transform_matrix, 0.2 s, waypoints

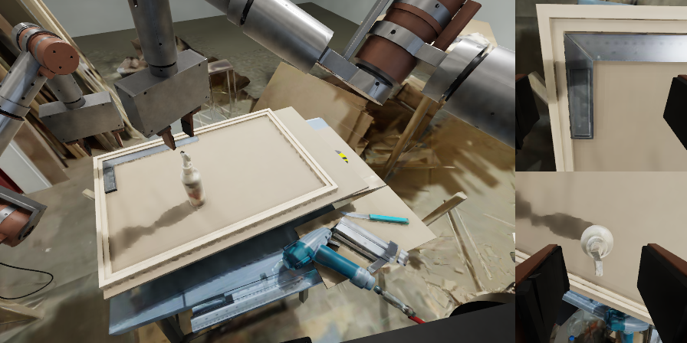R 557 74 309, 11 8 -99, 67 -74 1, 40. L 719 310 174, 11 4 -99, 27 -96 -1, 71. Base. Head -11 49. Camera 154 -13 632, 65 -12 -75, -18 -98 0
right matrix: 0.732 0.673 0.107 0.557 0.667 -0.740 0.085 0.074 0.136 0.009 -0.991 0.309; gripper: 0.040
left matrix: 0.956 0.270 0.112 0.719 0.267 -0.963 0.041 0.310 0.119 -0.010 -0.993 0.174; gripper: 0.071
base: 0.000 0.000 0.000
head: -0.187 0.850

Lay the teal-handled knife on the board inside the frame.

right matrix: 0.726 0.678 0.115 0.563 0.672 -0.735 0.088 0.069 0.144 0.013 -0.989 0.311
left matrix: 0.956 0.270 0.113 0.719 0.267 -0.963 0.042 0.310 0.120 -0.010 -0.993 0.175; gripper: 0.072
head: -0.185 0.848
